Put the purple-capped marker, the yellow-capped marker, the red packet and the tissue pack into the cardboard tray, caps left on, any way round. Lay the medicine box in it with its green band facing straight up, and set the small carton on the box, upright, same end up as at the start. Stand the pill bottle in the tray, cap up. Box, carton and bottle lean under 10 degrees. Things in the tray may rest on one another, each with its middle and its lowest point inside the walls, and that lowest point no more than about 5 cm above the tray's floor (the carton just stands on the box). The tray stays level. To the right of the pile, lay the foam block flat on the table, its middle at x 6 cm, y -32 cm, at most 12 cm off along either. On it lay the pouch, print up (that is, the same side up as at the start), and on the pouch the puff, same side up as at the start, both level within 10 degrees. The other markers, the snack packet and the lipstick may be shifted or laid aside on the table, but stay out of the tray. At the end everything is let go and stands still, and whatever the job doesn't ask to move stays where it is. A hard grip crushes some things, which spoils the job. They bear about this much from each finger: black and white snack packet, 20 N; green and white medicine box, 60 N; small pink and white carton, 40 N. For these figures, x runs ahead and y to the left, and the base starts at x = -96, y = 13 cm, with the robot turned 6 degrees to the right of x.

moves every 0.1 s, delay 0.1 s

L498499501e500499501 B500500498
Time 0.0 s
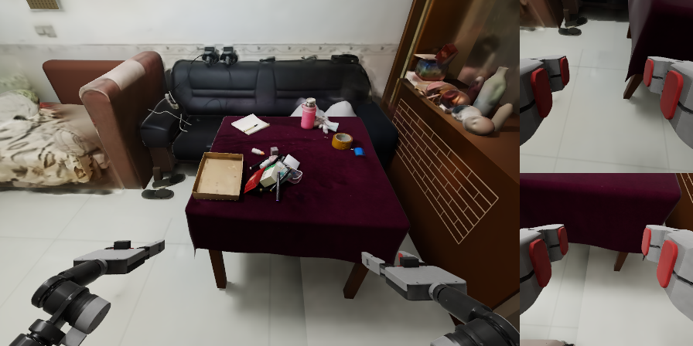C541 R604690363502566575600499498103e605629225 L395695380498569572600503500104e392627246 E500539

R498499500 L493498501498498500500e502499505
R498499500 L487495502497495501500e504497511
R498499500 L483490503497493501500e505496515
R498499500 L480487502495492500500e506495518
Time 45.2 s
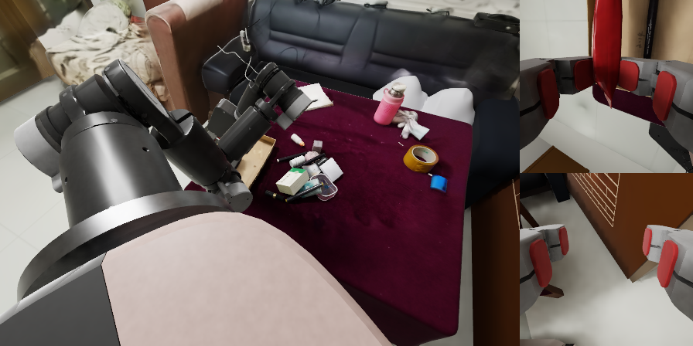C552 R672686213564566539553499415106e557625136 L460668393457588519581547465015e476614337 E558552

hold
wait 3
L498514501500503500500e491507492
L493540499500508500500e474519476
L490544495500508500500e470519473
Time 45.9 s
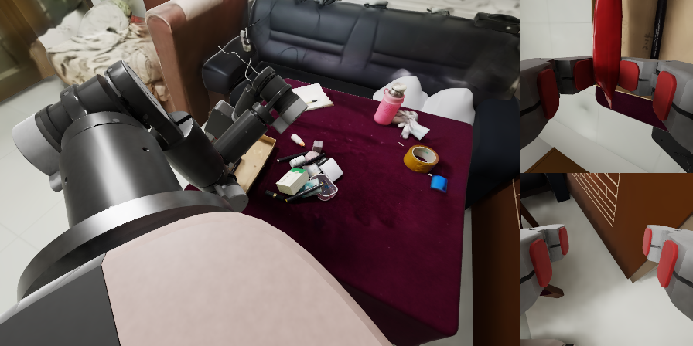C552 R672686212564566539552499415106e557625136 L460676394458588522579547460015e473617334 E558552

L492523494499504500500e484509485
L497505498
hold
hold
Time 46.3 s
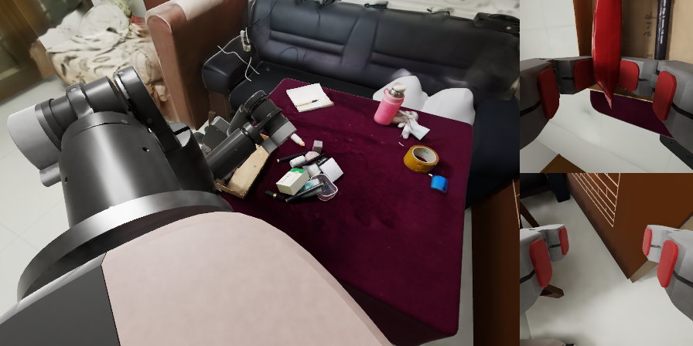C552 R672686212564566539552499415106e557625136 L457682392459588523577547457015e467621329 E558552

hold
L501500500500500500540
L501499500500500500540
L500499500500500500519
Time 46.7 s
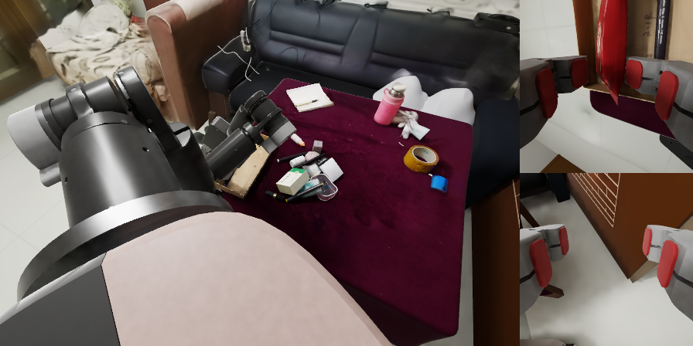C552 R672686212564566539552499415106e557625136 L458682392459588523577547457054e467621329 E558552

L500500500500500500506
L502497499
L503494498
L506488497
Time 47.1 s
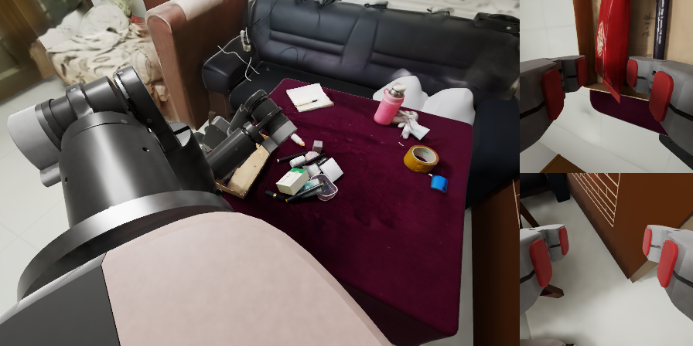C552 R672686212564566539552499415106e557625136 L458681392459588522577547457058e468620330 E558552

L508483496
L517474496497501493500
L523467496495502486500
L525464498495502482500
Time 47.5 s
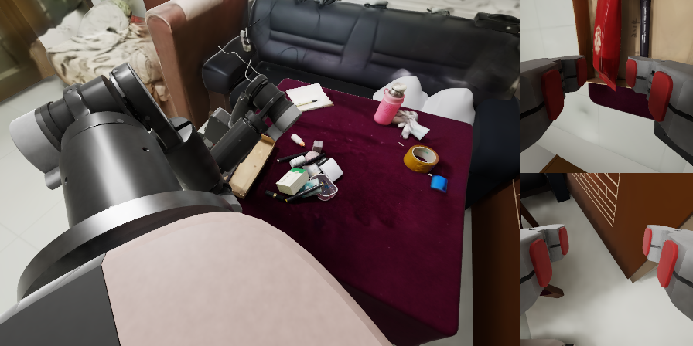C552 R672686212564566539552499415106e557625136 L464670389468593519580537454059e473616335 E558552

L525465497494503482500
L515479500497502490500
L503495501e508495501
Le506498497
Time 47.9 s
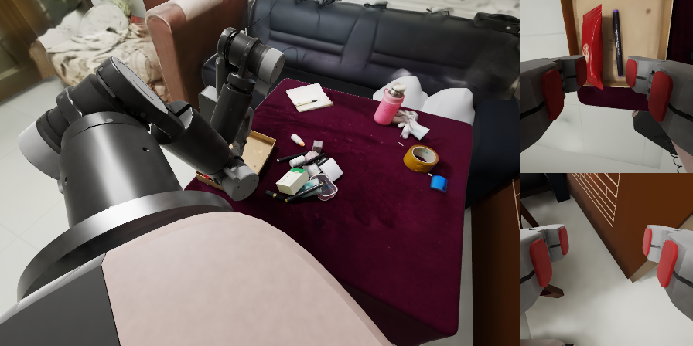C552 R672686212564566539552499415106e557625136 L470661389483597515584522450058e478610342 E558552

hold
hold
hold
L502502500499500499500e501499501
L507508499496502497500e501498502
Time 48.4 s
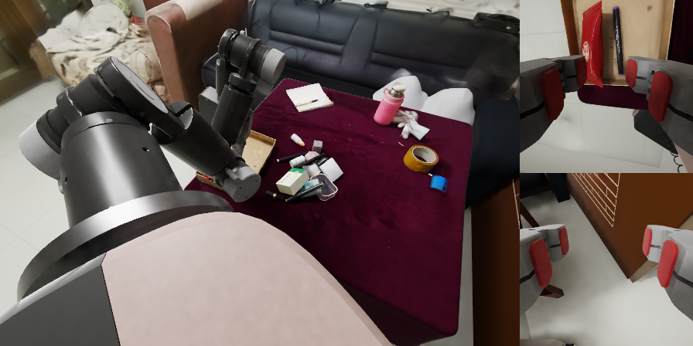C552 R672686212564566539552499415106e557625136 L471662389484598514584521450058e479610342 E558552

L516516498493504493500e502497502
L526522495490504489500e502496502
L537526492488505484500e503495502
L549526489488505480500e503495501
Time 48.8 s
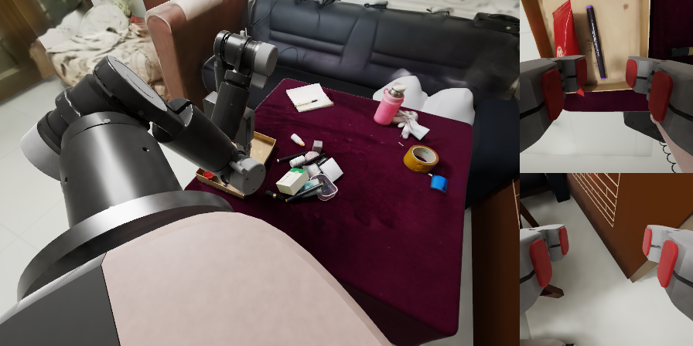C552 R672686212564566539552499415106e557625136 L482671387501600501581500442059e480609342 E558552

L559522486488503476500e504495501
L566514486489502473500e505495500
L566503490492500474500e505495500
L560496493494499476500e505496499
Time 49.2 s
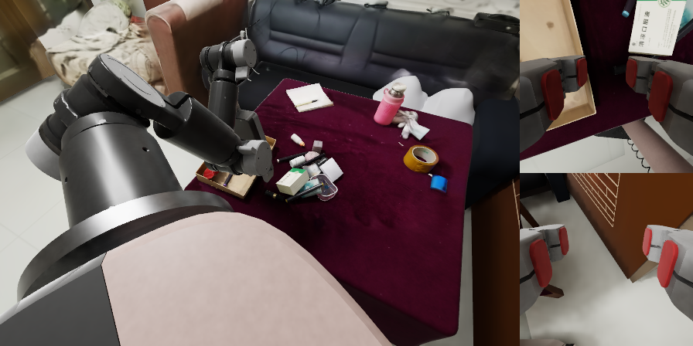C552 R672686212564566539552499415106e557625136 L510677381538592486572462442059e481607343 E558552

L549492496496498480500e504497499
L530493498498498488500e503498499
L511498499499500496500e501499500
hold
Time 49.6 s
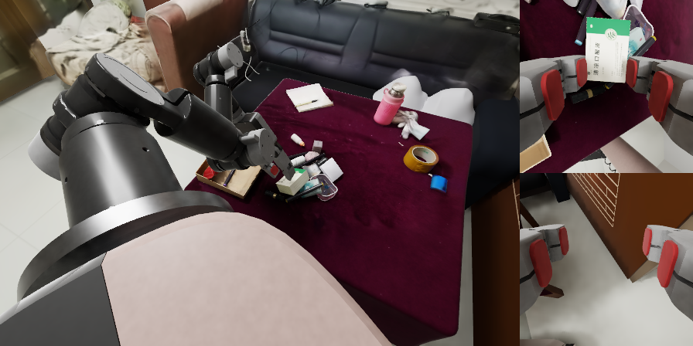C552 R672686212564566539552499415106e557625136 L523675380555582483564446445059e482606342 E558552

hold
hold
hold
L504500504501500501526
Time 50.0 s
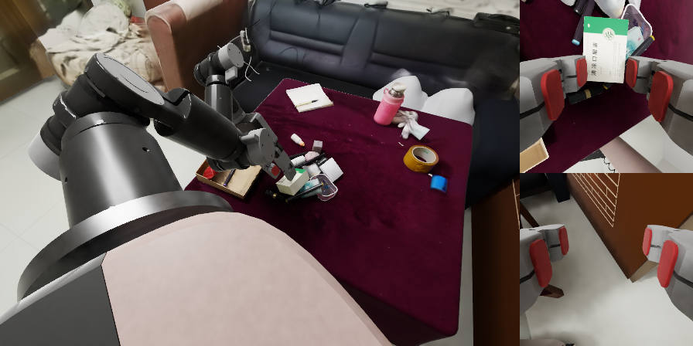C552 R672686212564566539552499415106e557625136 L523675380555582483564446445059e483606343 E558552

L507500508502500502526
L508500508502501503508
L505500504
L504503500
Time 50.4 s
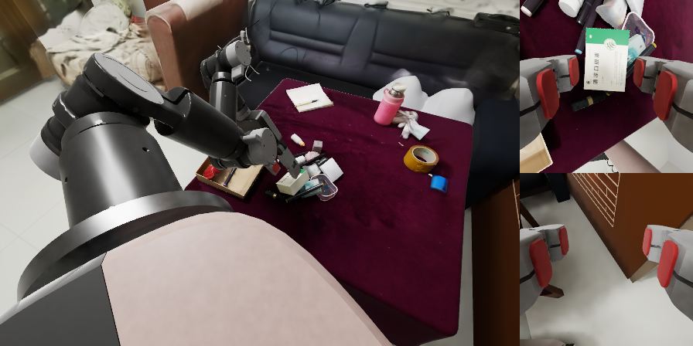C552 R672686212564566539552499415106e557625136 L526675384552584485565450442082e484605343 E558552

L504506499
L504507498
L504506499
L503506499
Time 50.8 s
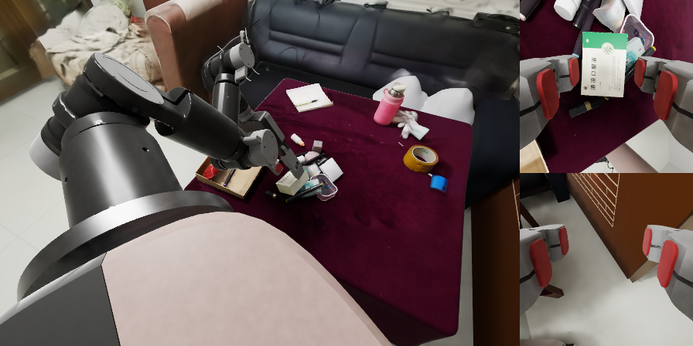C552 R672686212564566539552499415106e557625136 L528677384552584486564450442082e484605342 E558552

L503505498
L503505498
L502504499
L502503499
